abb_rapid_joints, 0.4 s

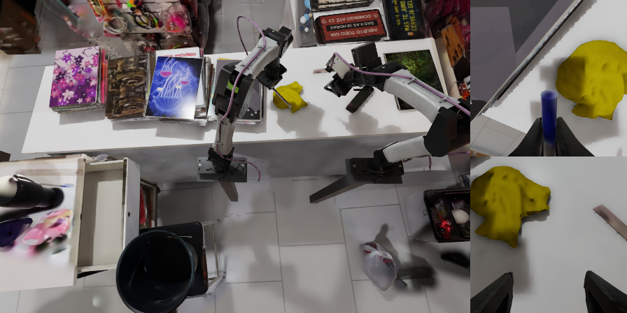R joints 26 82 57 -33 -12 -22, 306 -121 156, 38 41 -83, 78 -63 5, 51. L joints -31 112 96 -75 5 -71, 304 111 137, -7 -6 -100, 64 -77 0, 8. Camera -250 195 1048, 27 6 -96, 2 -100 -5
T_ROB_R: MoveAbsJ [26.1,81.5,57.3,-33.3,-11.7,-22.4], vmax, fine, tool0;
T_ROB_R: g_MoveTo 51.5;
T_ROB_L: MoveAbsJ [-31.0,111.5,95.6,-75.4,5.0,-70.7], vmax, fine, tool0;
T_ROB_L: g_MoveTo 7.8;

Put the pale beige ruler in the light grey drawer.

T_ROB_R: MoveAbsJ [16.0,91.6,66.6,-40.6,-21.7,-44.8], vmax, fine, tool0;
T_ROB_R: g_MoveTo 52.3;
T_ROB_L: MoveAbsJ [-23.9,102.1,88.0,-78.8,3.3,-59.7], vmax, fine, tool0;
T_ROB_L: g_MoveTo 0.3;
